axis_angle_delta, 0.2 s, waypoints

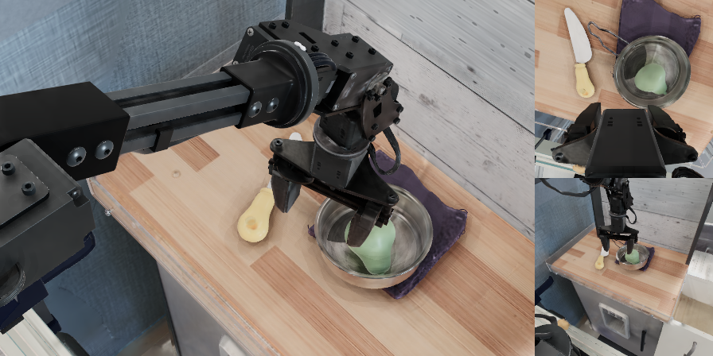R 280 35 90, -6 3 -100, 36 -93 -4, 52. Camera 38 -185 609, 36 43 -83, 76 -64 0

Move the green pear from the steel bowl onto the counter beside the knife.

position: 2.3 -0.6 -0.1; rotation: -0.05 -0.22 0.97 6.3
